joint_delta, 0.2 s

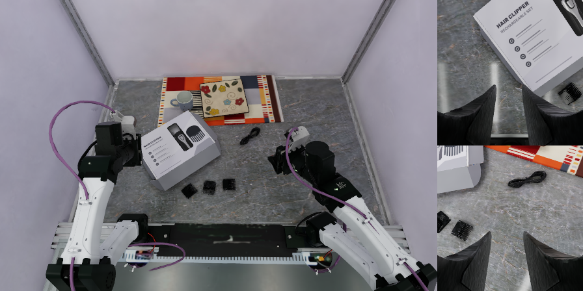R joints 26 38 33 -18 -7 6, 230 -164 182, 76 52 -41, 50 -85 -15, 40. L joints 0 50 55 -52 -1 1, 230 307 188, 68 1 -73, 0 -100 -2, 31. Camera -165 -4 944, 49 4 -87, 1 -100 -3

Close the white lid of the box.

done
